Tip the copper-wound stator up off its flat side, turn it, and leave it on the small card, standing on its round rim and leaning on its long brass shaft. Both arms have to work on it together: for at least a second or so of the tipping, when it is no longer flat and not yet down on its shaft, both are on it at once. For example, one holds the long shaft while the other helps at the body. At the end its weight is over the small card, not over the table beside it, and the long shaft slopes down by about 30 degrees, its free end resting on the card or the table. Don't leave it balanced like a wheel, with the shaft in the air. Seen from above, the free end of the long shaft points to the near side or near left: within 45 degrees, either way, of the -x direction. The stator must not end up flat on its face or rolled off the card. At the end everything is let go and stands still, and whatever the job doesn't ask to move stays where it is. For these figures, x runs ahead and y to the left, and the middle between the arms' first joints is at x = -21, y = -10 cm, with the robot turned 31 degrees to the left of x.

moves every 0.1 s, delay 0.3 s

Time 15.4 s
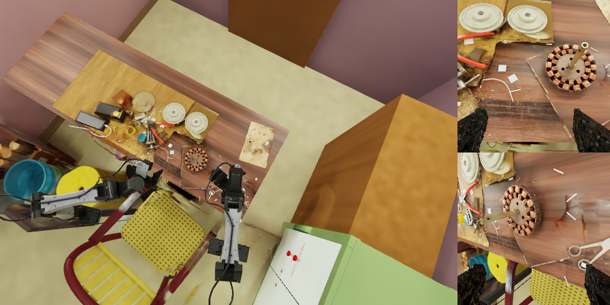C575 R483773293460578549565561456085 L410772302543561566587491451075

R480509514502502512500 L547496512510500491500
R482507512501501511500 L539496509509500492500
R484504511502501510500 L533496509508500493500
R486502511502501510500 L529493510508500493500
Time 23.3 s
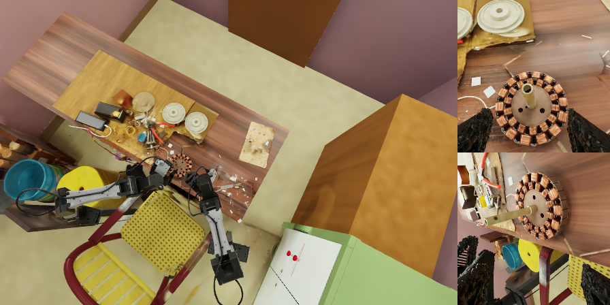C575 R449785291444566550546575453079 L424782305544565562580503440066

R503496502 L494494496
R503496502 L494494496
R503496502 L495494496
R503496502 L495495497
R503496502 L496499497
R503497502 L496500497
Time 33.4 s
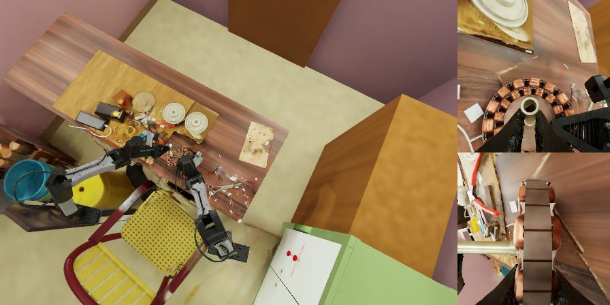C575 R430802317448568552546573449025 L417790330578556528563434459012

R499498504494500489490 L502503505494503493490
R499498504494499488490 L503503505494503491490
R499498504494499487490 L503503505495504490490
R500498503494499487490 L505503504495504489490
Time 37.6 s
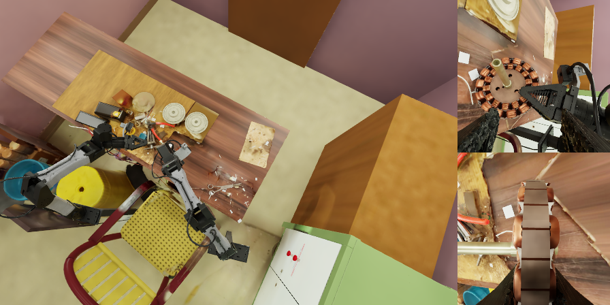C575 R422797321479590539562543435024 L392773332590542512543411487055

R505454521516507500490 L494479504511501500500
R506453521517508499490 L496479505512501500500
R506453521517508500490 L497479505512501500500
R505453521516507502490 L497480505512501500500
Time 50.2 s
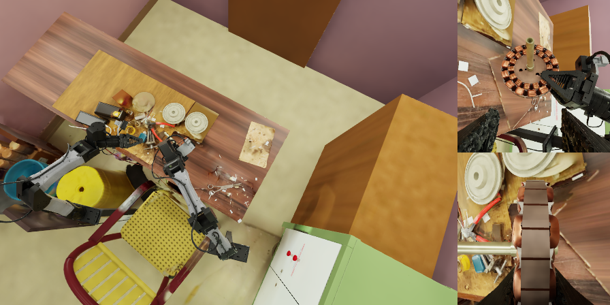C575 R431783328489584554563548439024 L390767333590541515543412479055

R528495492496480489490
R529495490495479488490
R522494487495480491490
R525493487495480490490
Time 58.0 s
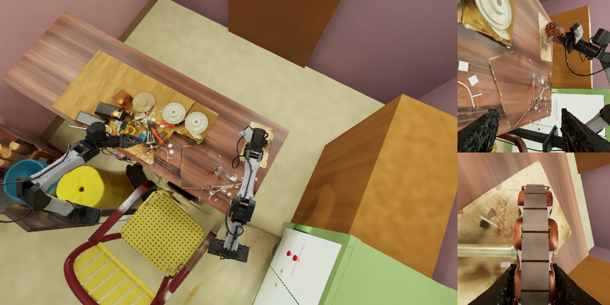C575 R537797347522582553570449550031 L390767333590541515543412479055

R499538456478503504512
R498530452478504504500
R497522448478504504500
R496509443480504503500
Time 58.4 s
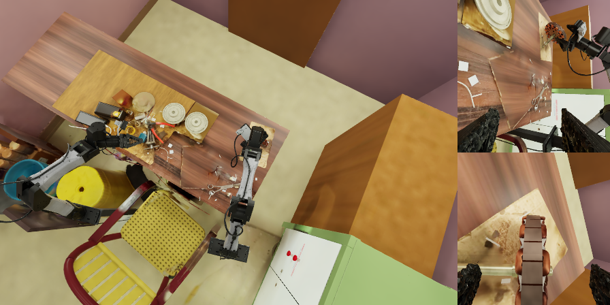C575 R532794351515579559569449551093 L390767333590541515543412479055

R494497440481504503500
R493488437482504502500
R493486436481504502500
R493493438480504503500
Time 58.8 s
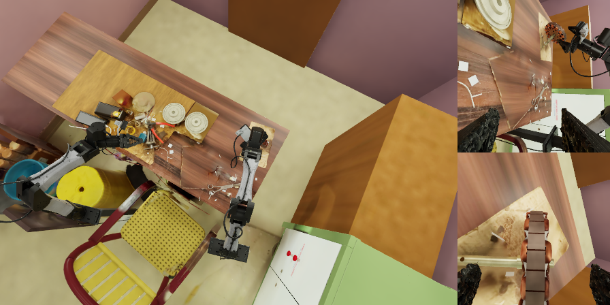C575 R531792348515580558569450552093 L390767333590541515543412479055

R495500441478504503500
R497506448478504503500
R498505454479504503500
R499514457480504502500
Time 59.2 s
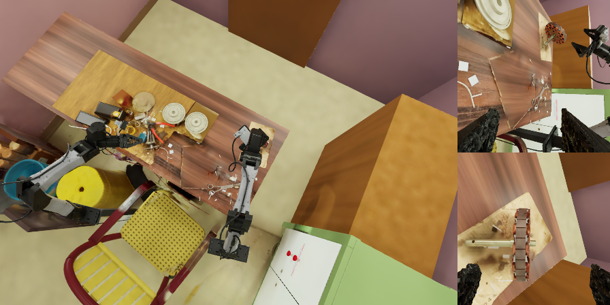C575 R529773341515577561568447550093 L390767333590541515543412479055

R500523459480505502500
R500534460479505503500
R502535462479505503500
R502534463480505502500
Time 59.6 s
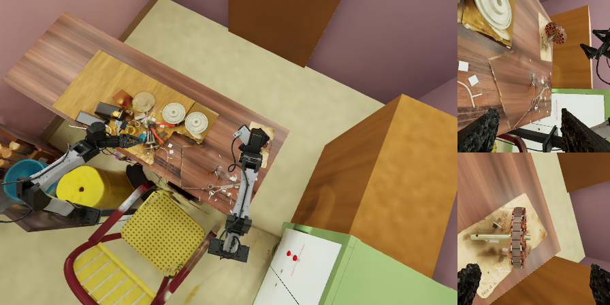C575 R528765339515577562568447550093 L390767333590541515543412479055

R503534464480505502500
R503533465480505502500
R503533464480505502500
R503532465481505502500
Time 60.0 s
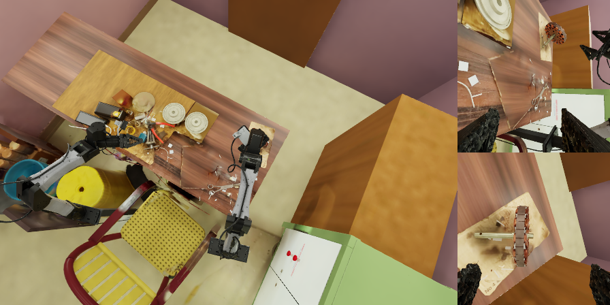C575 R527765338514578561568448551093 L390767333590541515543412479055

R503533466481505502500
R503532466481505502500
R503532466481504502500
R503532466481504502500
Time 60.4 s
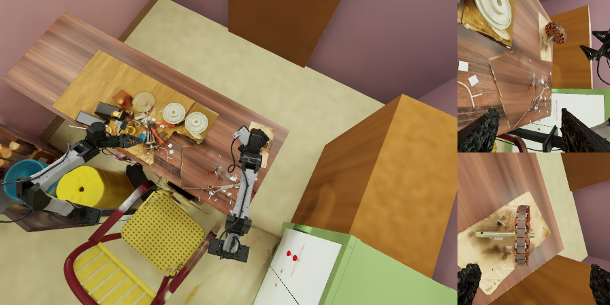C575 R527765337514579560569448551093 L390767333590541515543412479055

R503532466481504502500
R503532466481504502500
R503532466481504502500
R503531467482504502500
R503529470484504501500
R502525474486503501500
R502520477488503501500
R502515478489503501500
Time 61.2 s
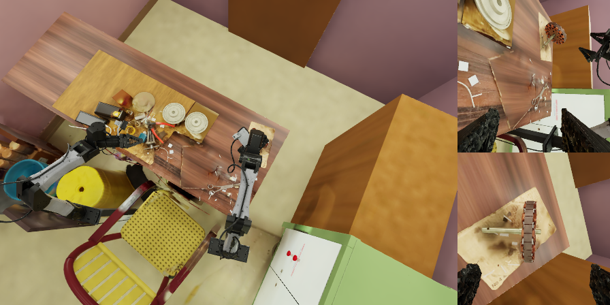C575 R527767335514582556569452553093 L390767333590541515543412479055

R502515479489503501500
R501515479489502500500
R501514480490502500500
R502514480490502500500
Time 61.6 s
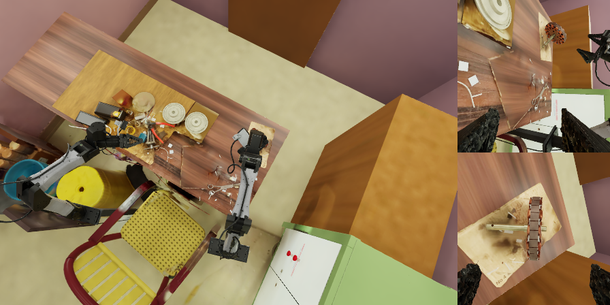C575 R527769334513583554570453554093 L390767333590541515543412479055

R502514480490502500500
R502514480490502500500
R502514481490502500500
R502514480490502500500
R502514480490502500500
R502514480490502500500
R502514480490502500500
R502514480490502500500
R501513482491502501500
R500511485492501501500
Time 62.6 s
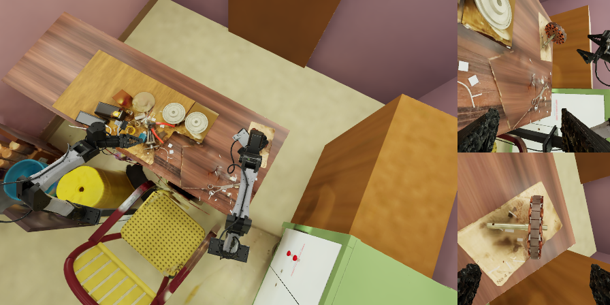C575 R527769334514583553570454554093 L390767333590541515543412479055

R500507490495501501500
R500504493497501501500
R500503494
R501503494
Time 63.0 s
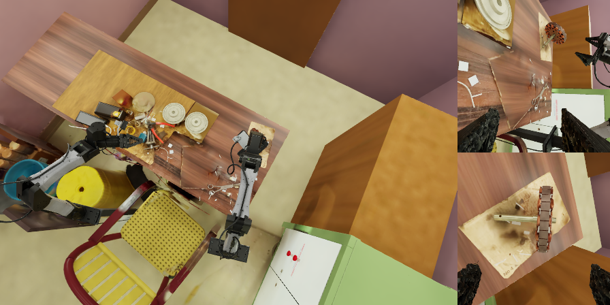C575 R527772331514586548570457556093 L390767333590541515543412479055

R500503495
R501503495
R501503495
R500503495
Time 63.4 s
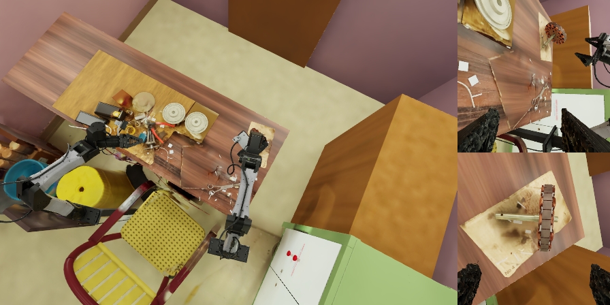C575 R527772330514587548571457556093 L390767333590541515543412479055

R500502495
R501502496
R501502496
R501502496
R501502496
R501502496
R501502496
R501501496
R501501496
R501501497
R500500498
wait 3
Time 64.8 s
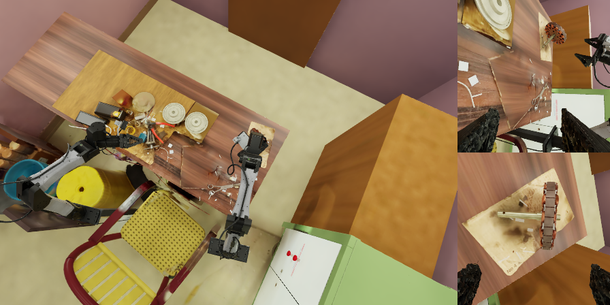C575 R527773329514587547571458557093 L390767333590541515543412479055

hold
hold
hold
hold
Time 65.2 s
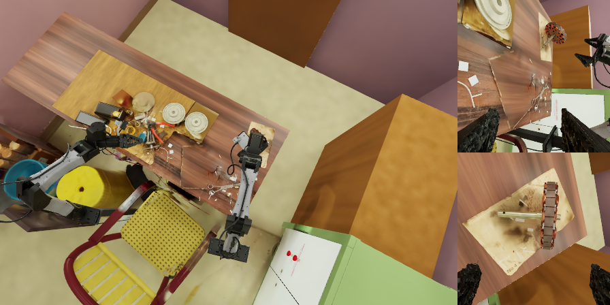C575 R527773329514587547571458557093 L390767333590541515543412479055

hold
hold
hold
hold
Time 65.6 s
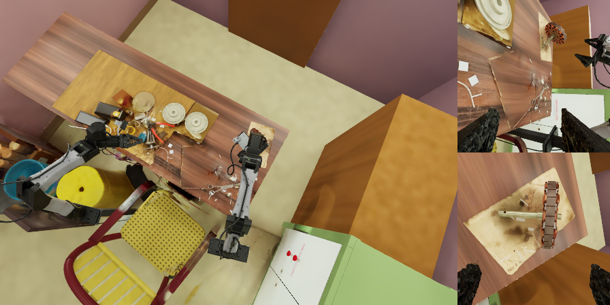C575 R527773329514588546571459557093 L390767333590541515543412479055

done
